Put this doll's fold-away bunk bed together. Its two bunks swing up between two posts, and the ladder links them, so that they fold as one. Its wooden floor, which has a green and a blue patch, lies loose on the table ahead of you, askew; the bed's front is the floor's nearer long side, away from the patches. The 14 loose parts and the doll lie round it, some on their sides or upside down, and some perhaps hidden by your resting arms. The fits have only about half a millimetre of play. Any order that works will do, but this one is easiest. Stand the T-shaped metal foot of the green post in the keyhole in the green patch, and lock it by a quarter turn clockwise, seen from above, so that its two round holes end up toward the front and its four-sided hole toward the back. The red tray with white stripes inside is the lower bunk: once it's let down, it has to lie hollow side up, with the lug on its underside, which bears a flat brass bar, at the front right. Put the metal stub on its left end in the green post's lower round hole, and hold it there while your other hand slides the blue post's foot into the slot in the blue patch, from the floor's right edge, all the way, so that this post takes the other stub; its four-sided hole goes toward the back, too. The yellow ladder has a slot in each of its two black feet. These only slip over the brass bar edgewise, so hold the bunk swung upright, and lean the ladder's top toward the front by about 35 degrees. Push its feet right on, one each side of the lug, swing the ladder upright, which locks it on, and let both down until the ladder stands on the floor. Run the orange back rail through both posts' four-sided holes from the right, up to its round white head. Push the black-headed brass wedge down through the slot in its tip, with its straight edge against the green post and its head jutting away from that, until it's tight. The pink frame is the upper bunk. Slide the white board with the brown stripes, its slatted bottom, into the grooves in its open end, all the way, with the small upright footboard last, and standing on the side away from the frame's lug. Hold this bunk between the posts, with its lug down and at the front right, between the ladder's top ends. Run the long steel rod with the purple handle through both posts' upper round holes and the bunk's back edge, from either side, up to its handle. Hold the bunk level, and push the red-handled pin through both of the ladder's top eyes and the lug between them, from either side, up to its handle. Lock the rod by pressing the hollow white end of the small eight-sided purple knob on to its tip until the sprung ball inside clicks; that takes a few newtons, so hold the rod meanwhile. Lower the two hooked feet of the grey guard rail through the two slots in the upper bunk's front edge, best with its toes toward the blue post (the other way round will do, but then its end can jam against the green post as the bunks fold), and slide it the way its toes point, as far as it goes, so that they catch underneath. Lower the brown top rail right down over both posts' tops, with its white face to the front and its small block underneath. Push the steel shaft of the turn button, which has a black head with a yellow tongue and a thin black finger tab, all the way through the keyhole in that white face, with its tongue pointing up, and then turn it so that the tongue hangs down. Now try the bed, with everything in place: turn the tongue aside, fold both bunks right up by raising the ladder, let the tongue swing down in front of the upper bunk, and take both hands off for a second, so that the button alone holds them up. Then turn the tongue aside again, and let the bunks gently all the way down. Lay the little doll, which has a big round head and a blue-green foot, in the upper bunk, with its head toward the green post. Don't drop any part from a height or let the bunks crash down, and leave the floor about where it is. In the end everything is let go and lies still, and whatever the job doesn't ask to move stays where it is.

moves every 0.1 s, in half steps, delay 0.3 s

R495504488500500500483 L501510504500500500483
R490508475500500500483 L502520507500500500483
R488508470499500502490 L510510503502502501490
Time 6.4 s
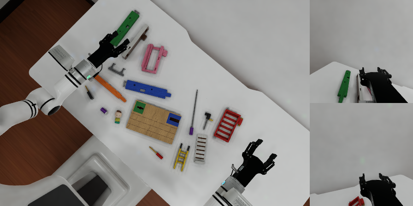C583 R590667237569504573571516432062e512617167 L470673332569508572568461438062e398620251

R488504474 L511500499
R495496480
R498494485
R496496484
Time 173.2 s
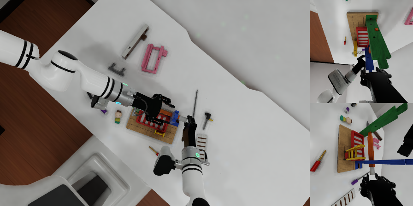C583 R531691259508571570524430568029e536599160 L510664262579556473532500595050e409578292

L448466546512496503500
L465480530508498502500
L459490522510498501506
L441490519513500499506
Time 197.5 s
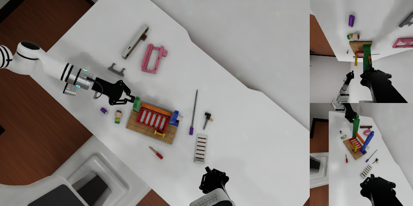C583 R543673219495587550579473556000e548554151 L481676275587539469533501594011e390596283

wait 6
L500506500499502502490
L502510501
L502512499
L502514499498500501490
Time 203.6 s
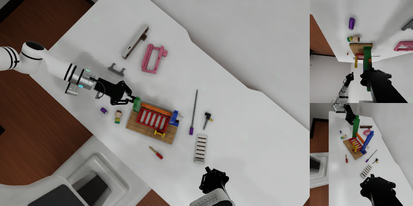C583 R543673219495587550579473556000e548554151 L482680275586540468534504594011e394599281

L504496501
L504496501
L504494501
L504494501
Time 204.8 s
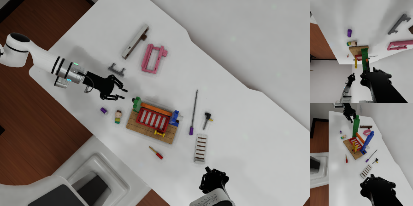C583 R543673219495587550579473556000e548554151 L473677280584544470537493593022e387593284

L511510530534508505500
L511510528533510507500
L509510527535510509500
L511508530535510509500
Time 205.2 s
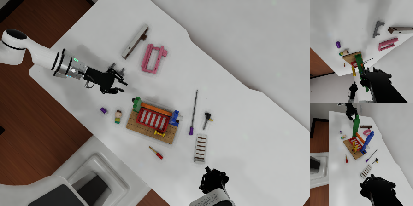C583 R543673219495587550579473556000e548554151 L473679287581554478542471586022e384587286

L511508528533512509500
L513508528534512511500
L513508528534512511500
L513506528532514511500
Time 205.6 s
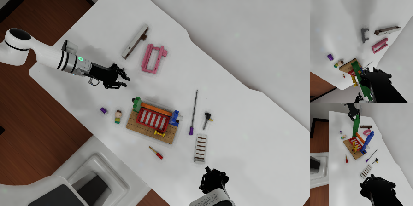C583 R543673219495587550579473556000e548554151 L474682293576564487551454573022e385584288

L511508528532514513500
L512508526531516515500
L512508524531516515500
L515508529531516515500
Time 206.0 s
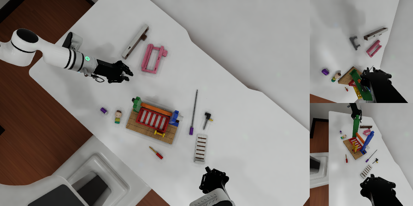C583 R543673219495587550579473556000e548554151 L476685299569572497561443555022e388581290

L514510525529518516500
L517506523529520516500
L518504524529520516500
L518506524527520516500
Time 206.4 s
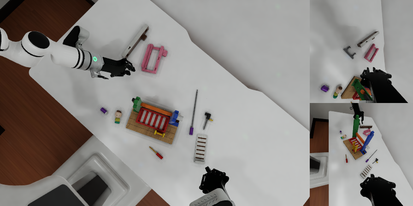C583 R543673219495587550579473556000e548554151 L477687305560580507573442535022e395578292

L521506522526520518500
L520508526526520518500
L525504523524522517500
L520506524524522519500e589480477
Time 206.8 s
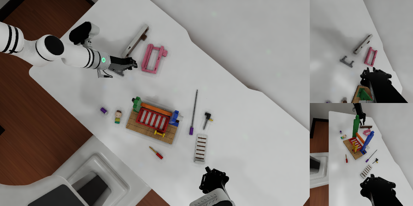C583 R543673219495587550579473556000e548554151 L479690310551585516584447513022e408573293

L525508523524524519500
L531510523524526519500
L529516516516520517500
L526518509511516511500
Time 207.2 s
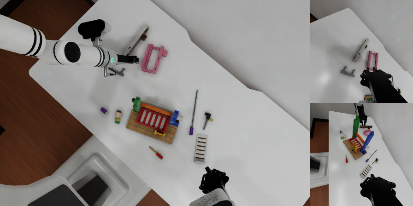C583 R543673219495587550579473556000e548554151 L480692316541588524591460492022e424570290

L521518506508512508500
L512516503504508507500
L513512499501506502500
L510512501
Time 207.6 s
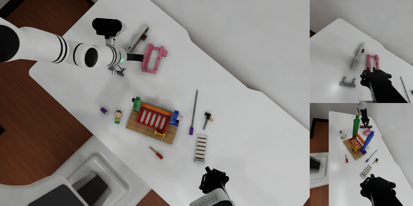C583 R543673219495587550579473556000e548554151 L484695321534589530593472476022e437572283

L504516501
L502518501
L502516501
L500512500
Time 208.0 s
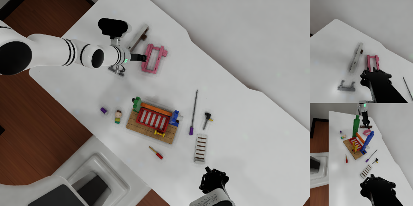C583 R543673219495587550579473556000e548554151 L486698322534589531593474473022e440575281

L499506498
L499504498
hold
hold
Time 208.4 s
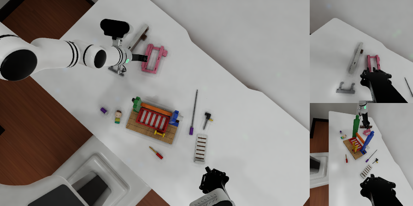C583 R543673219495587550579473556000e548554151 L487700323534589531593474473022e440578279

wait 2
L500512500
L502520501
L503516497
L504514499498500499495
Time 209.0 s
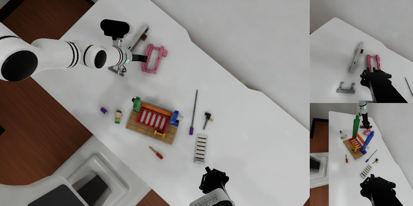C583 R543673219495587550579473556000e548554151 L487700323534589531593474473022e440579279

L505514504498500499495
L503514503
L506514502
L506514502
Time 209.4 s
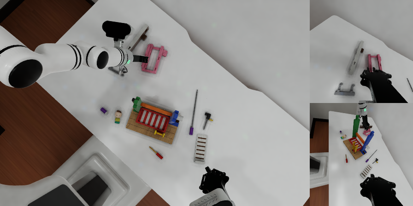C583 R543673219495587550579473556000e548554151 L487703323534589530593474473019e440583277

L506510500
L502508499
L502504501500500500493
L500504500500500500493
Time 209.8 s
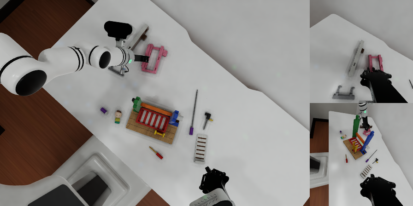C583 R543673219495587550579473556000e548554151 L488706324534589530593474473017e439588275

L502502501500500500486
L502502501500500500489
L502502499500500500494
L501502498500500500494
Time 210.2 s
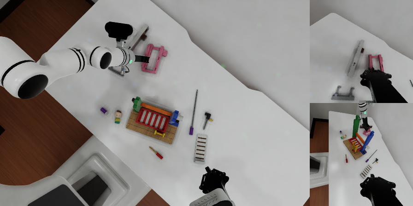C583 R543673219495587550579473556000e548554151 L489707324534589530593474473009e439589274

L501500498500500500494
hold
hold
hold
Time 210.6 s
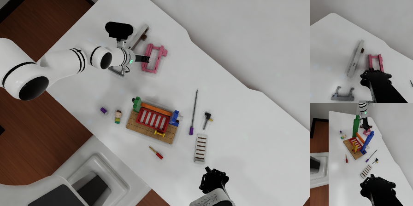C583 R543673219495587550579473556000e548554151 L489707324534589530593474474007e439590274

R500504500497496495514 L501478498
R498510499492492490506 L500456500
R493514502491490489500 L507432504502504501494
R493514502493490488500 L511420505504508499494
R495512503494490490500 L510428501504508499494
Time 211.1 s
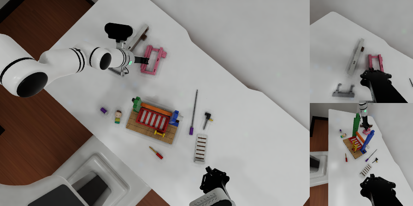C583 R544674219496588548577472557005e548554152 L488706322533590528593474474007e440586275

R494512500492492492505 L510432494504512501494
R495512503491492487505 L514430479503520503494
R493512502493490488500 L517428476503522503494
R491514502492488490500 L517430476504522501494
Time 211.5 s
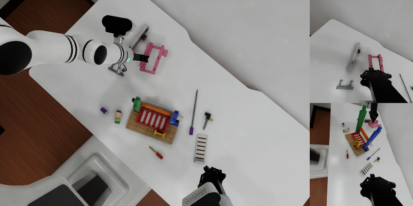C583 R543676219501590543571469564003e549555156 L489693320534590527591475468007e441570280

R495514503491490489500 L518432472502524501494
R493512502491490489500 L516436471502522501494
R493512502491490489505 L516436471502524501494
R494516500489490489505 L516436463502526501494
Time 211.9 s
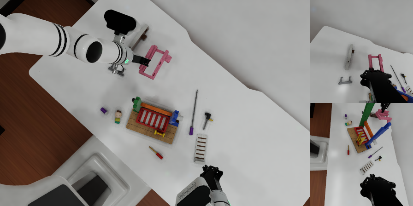C583 R543679219506593537564467570005e548556162 L491681313535591522586478453007e442556281

R493514502490490491500e488500551 L514444471504522499494
R493512504490490491500e485498554 L513446466504524499494
R496512507489486487500 L511444459504526499494
R495512505490490491500 L511452468504522499494
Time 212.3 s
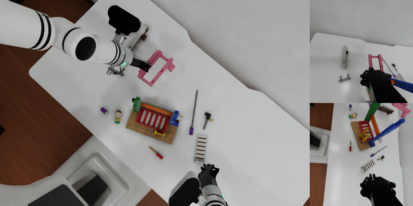C583 R542682219512594531557468576009e547557170 L493669305537592516576480439007e440545281

R496514501488490491505 L509454465507522498494
R498514501487488488505 L506450454507528496494
R493512504490490491500 L508460463505522497494
R495512505490490491500 L505462466509520496494
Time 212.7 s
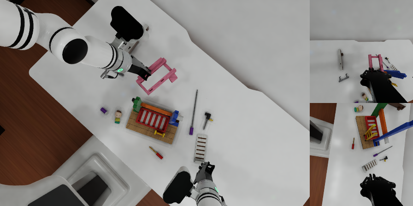C583 R542684219517596524549471582010e544557180 L494660296539591511564482426007e438536279

R498516501486488490500 L501460451513528497494
R495512503489490493500 L502470463509520498494
R495512505490490491500 L508474469509522496494
R498516501485488488500 L509474461511530497494
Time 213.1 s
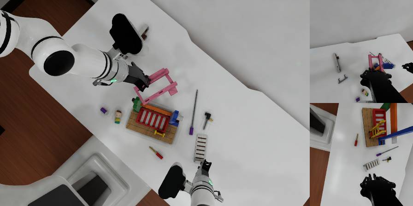C583 R542687219522596517540475588013e539558189 L494653286542590508549485414007e436529276

R493520502482486489506 L511480453509534498494
R491520504482484489506 L517484459509534496494
R493520504482484491506 L520492466507534498494
R493520504482486491500 L525496469505536497494
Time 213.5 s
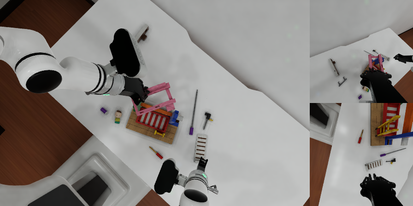C583 R542690219528595509532482593014e531560199 L494649277544590505531490406007e436524273

R495526503482488491500 L527504478505534497494
R496530499482488491500 L523510483503530497494
R499520498489494495500 L515508492502518499494
R499520498 L507508496502514501494
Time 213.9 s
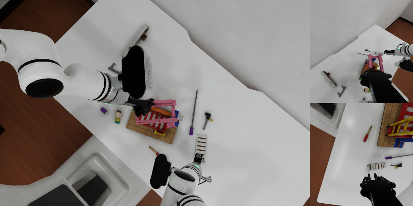C583 R541694219534594500520493598021e521564208 L499647269546589497505495400007e436525273

R504520499498500499500 L512506493502516499494
R503520497 L512506495501514498494
R503516497498500499500 L509506496501512498494
R504514495 L509506496501510498494
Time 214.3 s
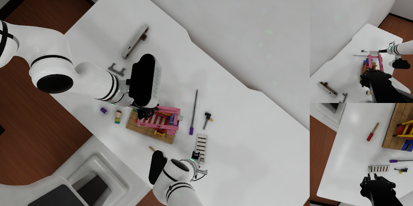C583 R541699219538592495515499599021e517570210 L502649266546589491489496401007e435529277

R505514497 L510506494502510499494
R505514497 L509504496502510499494
R503512497 L507502496501508498494
R501506496 L504502501
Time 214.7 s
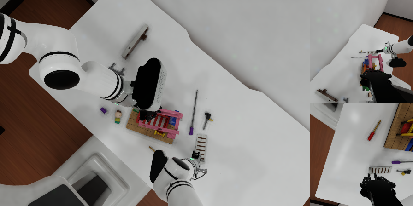C583 R542702219538592494514500599021e517573209 L504650264546588488480497402007e434532279

hold
L503498503
L503498503
L503498503
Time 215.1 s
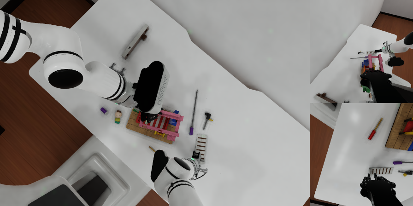C583 R543703219538592494515500599021e517575208 L504651263545588486475497403007e434534280

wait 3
R504510499
R509520498500498500500
R505514497
R502512499
R504514501
R503516497
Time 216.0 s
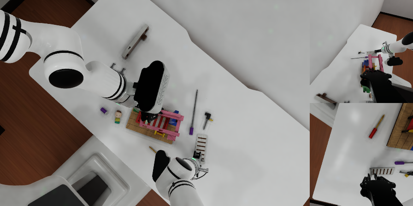C583 R544705218538592494514500599021e517577208 L505651264546588486475497403007e434534280

R503514497500500500495
R504514499500500500495
R502510501
R501506498
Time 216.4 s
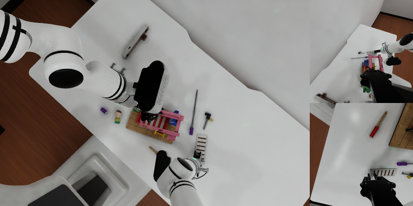C583 R545708218538592495514500599020e517580207 L505651264546588486475497403007e434534280

R500504500
R500504500500500500494
R498502499500500500494
R498502499500500500486
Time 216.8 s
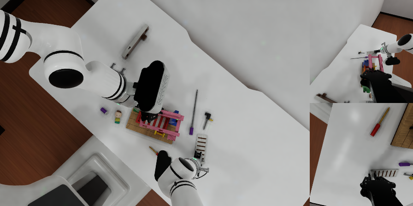C583 R546710218538592495514500599017e517582206 L505650264546588486475498403007e434534280

R500502500500500500489
R500502500500500500494e508506494
R500502500500500500494e508504494
R501502498500500500494
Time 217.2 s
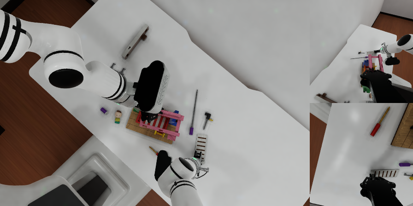C583 R546710218538592495514500599008e517582206 L505650264546588486475498403007e434534280

hold
hold
hold
R500480500
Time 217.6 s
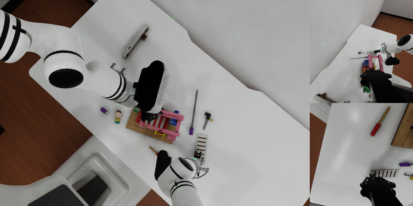C583 R546710218538592495514500599007e518582205 L505650264546588486475498403007e434534280

R500456500
R505426512500490500494
R507410519499482502494
R509420527499474504494
R510434532499466504494
R507444529499466504494
